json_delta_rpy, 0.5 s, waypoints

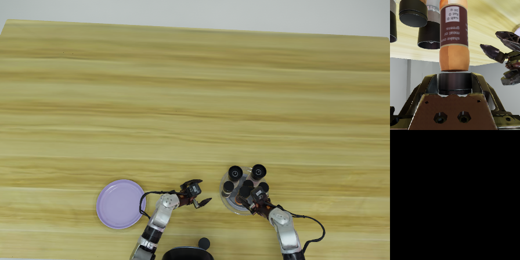R 286 -178 218, 64 57 -52, -65 76 3, 40. L 309 -45 135, 44 -77 -45, 87 50 0, 65. Camera 21 -2 1218, 44 0 -90, 5 -100 2

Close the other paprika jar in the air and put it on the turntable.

{"right": {"position": {"x": 4.3, "y": 5.4, "z": -66.3}, "rotation": {"roll": -0.3, "pitch": -1.1, "yaw": -5.3}, "grip": 0.00}, "left": {"position": {"x": 0.1, "y": -0.1, "z": -0.4}, "rotation": {"roll": 0.2, "pitch": 0.1, "yaw": 0.0}, "grip": 0.83}}
